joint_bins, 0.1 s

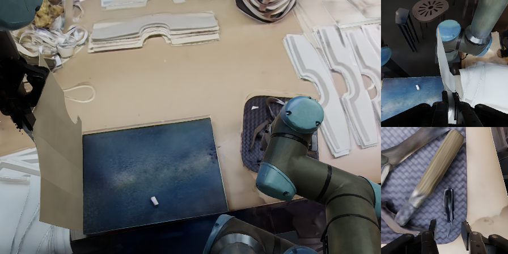R joints 57 -111 147 -127 -90 -105, 294 -273 69, 0 0 -100, -95 30 0, 39. L joints 67 -93 69 -43 -98 -15, 334 203 466, -44 3 -90, 8 100 0, 9. Camera 114 -23 899, 35 -6 -94, -18 -98 0

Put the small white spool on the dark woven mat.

136 130 127 127 128 141 112 128 128 128 128 128 128 0
